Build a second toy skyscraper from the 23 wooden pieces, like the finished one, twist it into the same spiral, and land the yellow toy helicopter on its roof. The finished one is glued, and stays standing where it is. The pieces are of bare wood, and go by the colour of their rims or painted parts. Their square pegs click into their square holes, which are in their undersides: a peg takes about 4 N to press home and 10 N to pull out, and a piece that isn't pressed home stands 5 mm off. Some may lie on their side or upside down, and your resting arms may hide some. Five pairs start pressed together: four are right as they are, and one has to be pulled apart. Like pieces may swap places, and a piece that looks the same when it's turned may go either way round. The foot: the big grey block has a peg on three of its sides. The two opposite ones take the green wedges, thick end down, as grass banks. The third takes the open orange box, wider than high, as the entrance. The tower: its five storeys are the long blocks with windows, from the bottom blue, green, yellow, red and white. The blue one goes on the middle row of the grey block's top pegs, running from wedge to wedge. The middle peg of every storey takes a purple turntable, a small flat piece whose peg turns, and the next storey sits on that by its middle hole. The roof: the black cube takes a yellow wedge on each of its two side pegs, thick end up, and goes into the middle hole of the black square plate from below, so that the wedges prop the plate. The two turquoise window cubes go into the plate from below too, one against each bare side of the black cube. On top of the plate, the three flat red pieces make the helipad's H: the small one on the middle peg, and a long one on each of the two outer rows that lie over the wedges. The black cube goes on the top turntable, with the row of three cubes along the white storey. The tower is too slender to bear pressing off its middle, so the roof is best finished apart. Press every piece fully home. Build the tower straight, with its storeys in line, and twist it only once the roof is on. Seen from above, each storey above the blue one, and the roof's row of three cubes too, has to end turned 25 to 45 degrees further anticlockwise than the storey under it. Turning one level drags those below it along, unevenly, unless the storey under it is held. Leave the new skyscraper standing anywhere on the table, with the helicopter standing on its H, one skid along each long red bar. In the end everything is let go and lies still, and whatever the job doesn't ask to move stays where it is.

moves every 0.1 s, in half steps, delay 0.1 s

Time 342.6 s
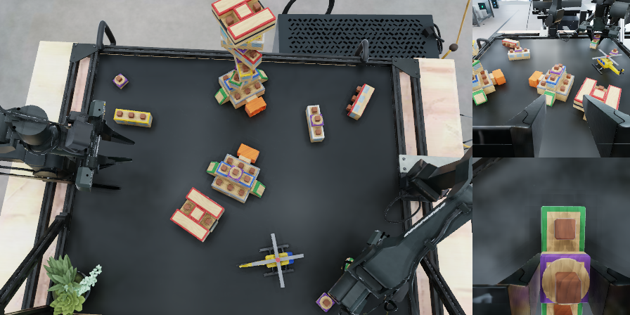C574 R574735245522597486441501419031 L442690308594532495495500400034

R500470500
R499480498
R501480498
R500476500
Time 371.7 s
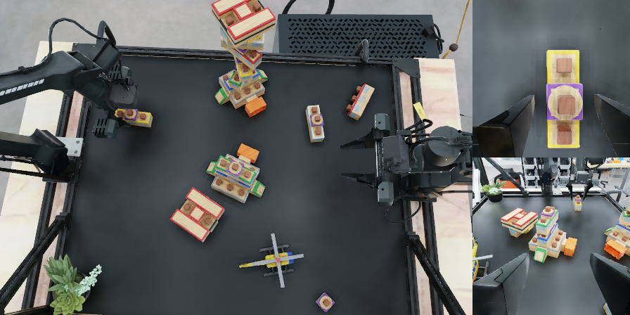C574 R553691305406533505506502600057 L426731347534594495488499401056

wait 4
L491488502500502494500
L472468503498502485500
L468462504498502483500
L482478499499502489500
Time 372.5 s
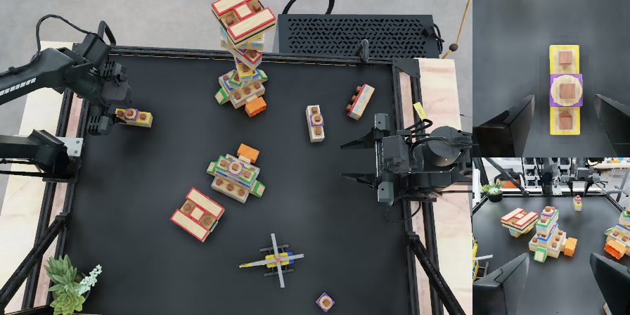C574 R553691305406533505506502600057 L423728348539592495488499401056

L496494499
hold
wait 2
L506510502
L509520498
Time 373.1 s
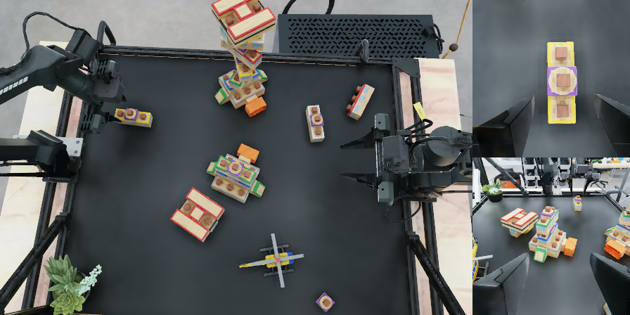C574 R553691305406533505506502600057 L421726347542590494487499401056

L511522499
L506514500
L506514500
L506514500
